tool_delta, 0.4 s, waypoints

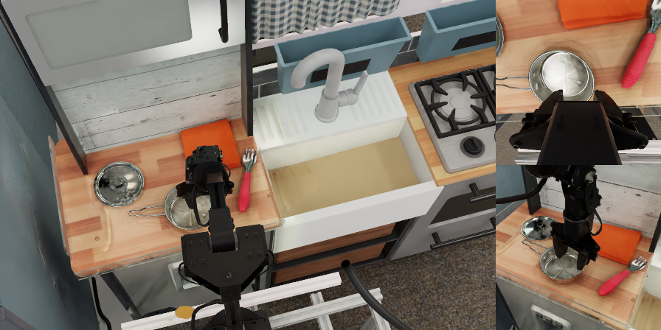R -79 1037 445, -10 99 -3, 99 10 11, 37. Camera 1100, 0 90 44, 100 0 0

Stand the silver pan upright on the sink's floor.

R503514503500500499499
